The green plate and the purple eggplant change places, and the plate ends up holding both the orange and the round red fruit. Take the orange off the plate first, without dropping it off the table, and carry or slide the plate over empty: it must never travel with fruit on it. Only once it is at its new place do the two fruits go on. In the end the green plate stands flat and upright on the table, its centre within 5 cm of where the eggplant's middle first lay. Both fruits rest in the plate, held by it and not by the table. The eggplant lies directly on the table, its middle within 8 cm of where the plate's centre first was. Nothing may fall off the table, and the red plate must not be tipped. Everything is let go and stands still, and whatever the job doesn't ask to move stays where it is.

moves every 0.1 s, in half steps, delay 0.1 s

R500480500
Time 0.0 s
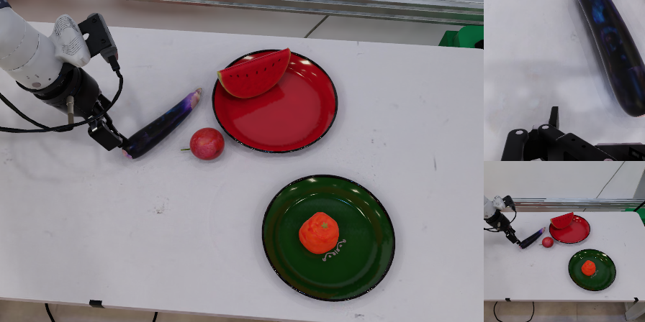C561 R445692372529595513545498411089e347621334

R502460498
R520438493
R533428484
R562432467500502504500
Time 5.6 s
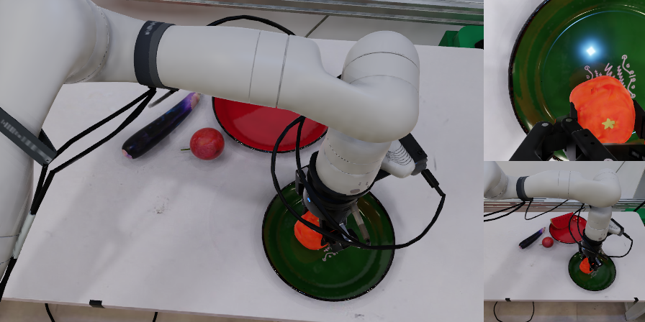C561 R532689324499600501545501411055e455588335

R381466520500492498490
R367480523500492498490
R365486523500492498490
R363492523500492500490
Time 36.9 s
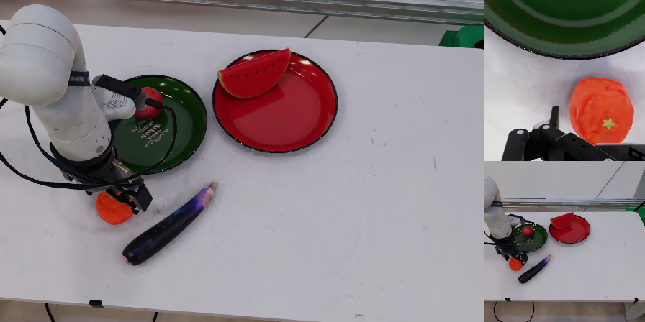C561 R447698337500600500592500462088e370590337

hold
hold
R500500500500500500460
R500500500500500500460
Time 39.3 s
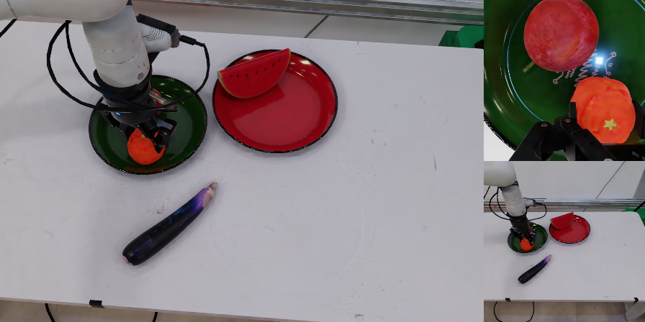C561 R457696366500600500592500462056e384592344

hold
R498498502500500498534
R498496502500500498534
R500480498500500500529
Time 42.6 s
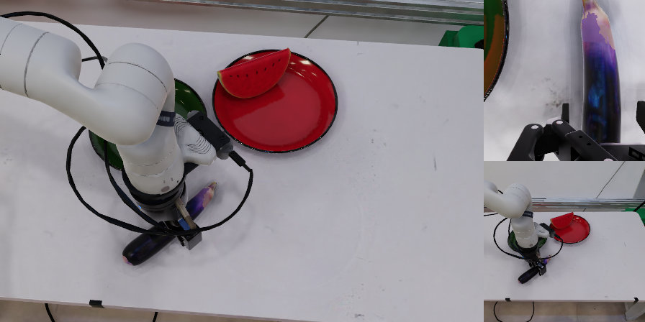C561 R473700326500600499569499428069e399584343

R500500500500500500460
R500500500500500500460
R500500500500500500462
R500500500500500500466
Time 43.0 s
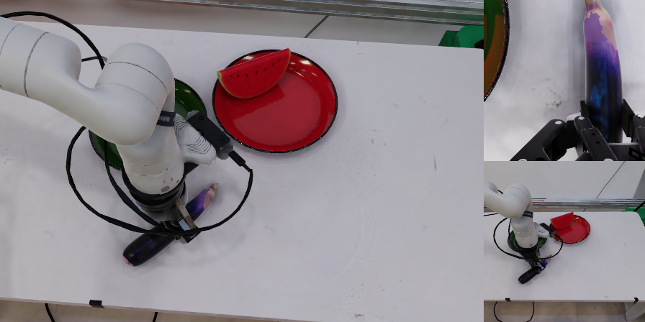C561 R473700326500600499569499428034e399584343

R500500500500500500467
R500500500500500500467
R508482500
R514464499
R548464497
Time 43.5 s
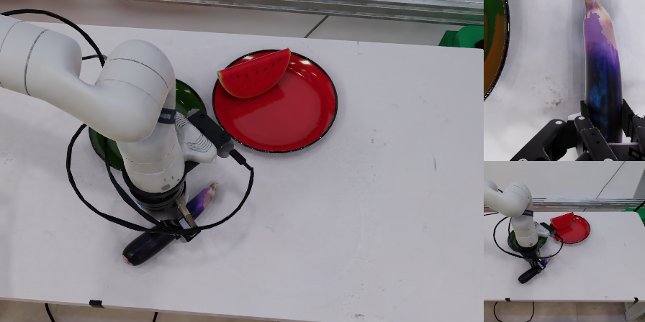C561 R474698326500600499569499428034e400583342

R576472494
R604482491
R620490488
R629498485
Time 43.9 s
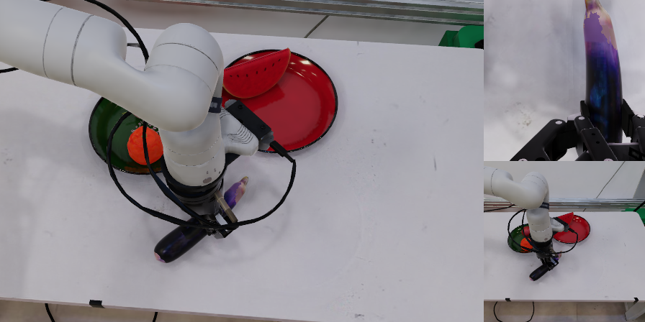C561 R490692326501600499570499428034e415580340

R631500485
R629504485
R627508483
R613512484
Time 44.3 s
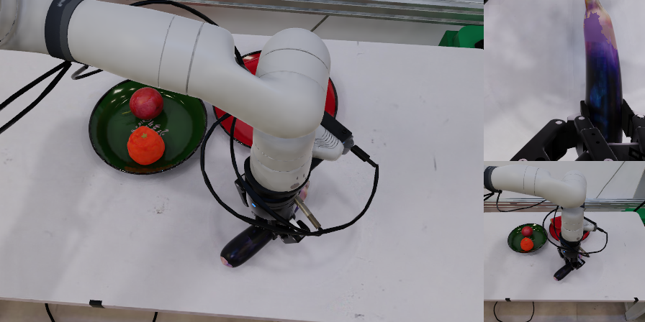C561 R517692324501600499569499428034e440580337

R599514485
R575522488
R559530489
R530532494
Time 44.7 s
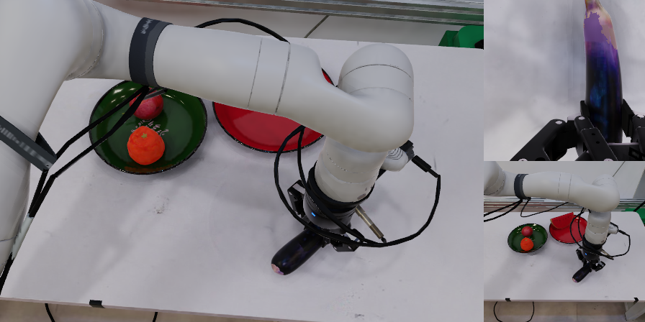C561 R536695322501600499569499428034e458585332

R510530495
R500518498
R500506498
hold
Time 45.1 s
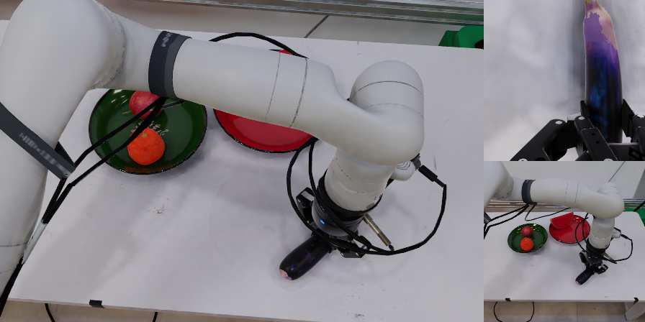C561 R538699322500600499569499428034e462588331

hold
R500498500502500502540
R500496500502500500540
R502476500500500500540
R500456500500500500531
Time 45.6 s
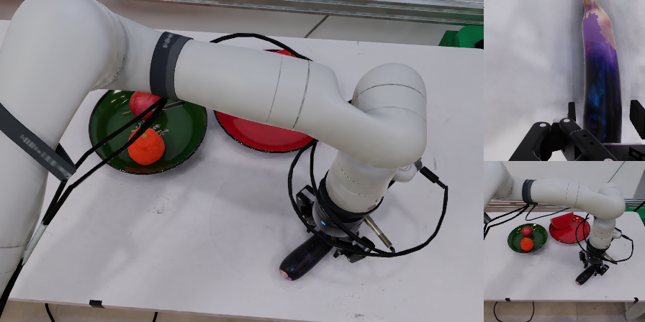C561 R538698321500600500569500428065e462587331

R502426500500500500517
R500408498500500500508
R502406500
R502414500
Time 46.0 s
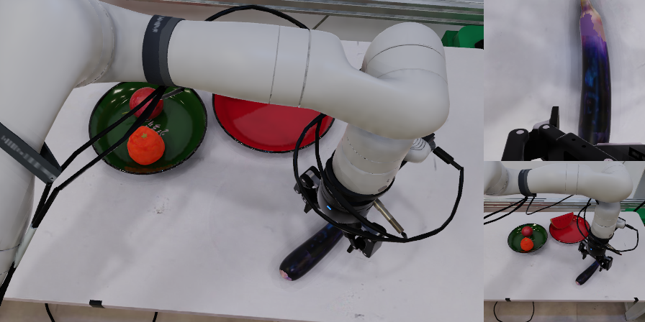C561 R538683321500600500569500428088e461581327

R502434498
R502450498
R500476498
R500492500
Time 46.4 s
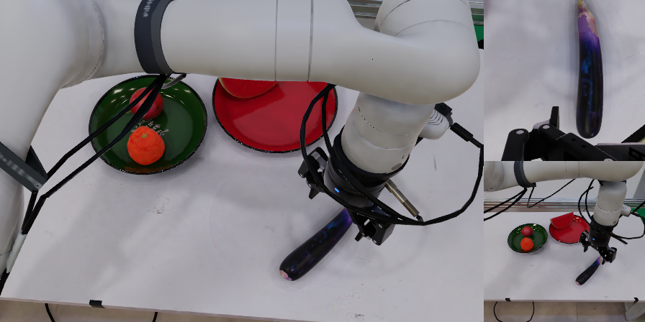C561 R538671321500600500569500428088e461577324

hold
hold
hold
hold
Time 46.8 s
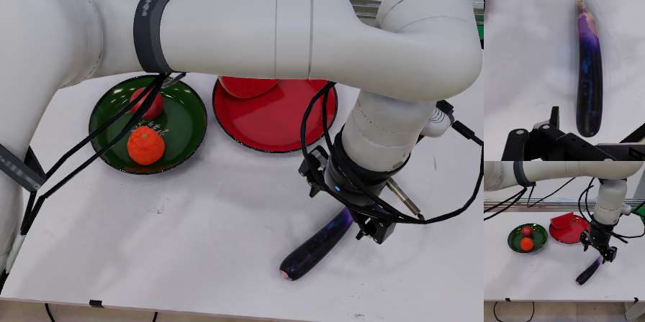C561 R538671321500600500569500428088e461576323

hold
hold
hold
hold
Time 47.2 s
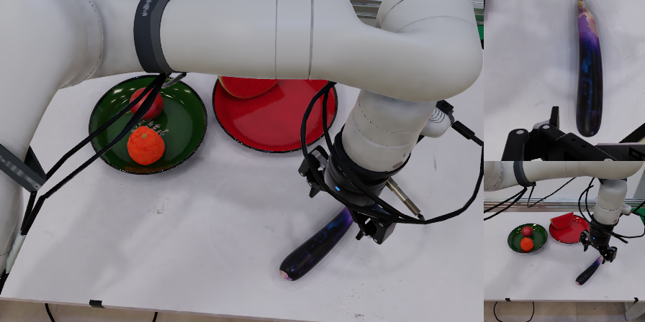C561 R538671321500600500569500428088e461576323

hold
hold
hold
hold
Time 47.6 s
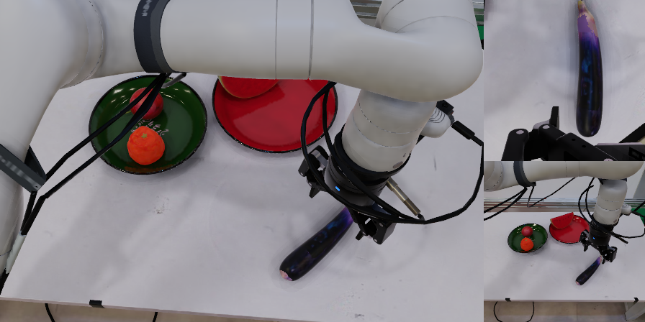C561 R538671321500600500569500428088e461576323

done
